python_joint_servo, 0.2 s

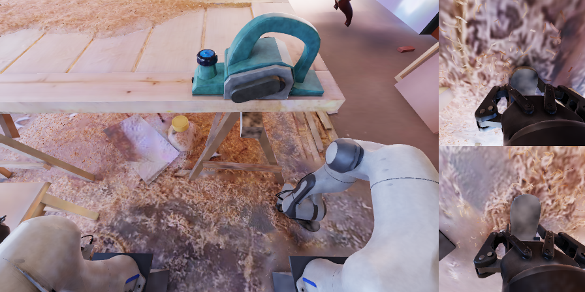R joints -17 90 -1 -107 -10 191 113, 323 -412 37, -10 5 -99, 85 -51 -11, 75. L joints 82 99 3 -92 9 199 -16, 43 750 9, 0 12 -99, -100 5 0, 68. Camera 58 -1 1151, 55 1 -84, 1 -100 -1
right.servo_j([-0.289, 1.576, -0.016, -1.876, -0.174, 3.331, 1.971])
right.gripper.move(0.075)
left.servo_j([1.435, 1.734, 0.058, -1.605, 0.164, 3.473, -0.280])
left.gripper.move(0.068)

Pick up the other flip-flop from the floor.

right.servo_j([-0.187, 1.544, -0.021, -1.910, -0.174, 3.299, 1.971])
right.gripper.move(0.034)
left.servo_j([1.432, 1.733, 0.058, -1.608, 0.162, 3.477, -0.279])
left.gripper.move(0.028)
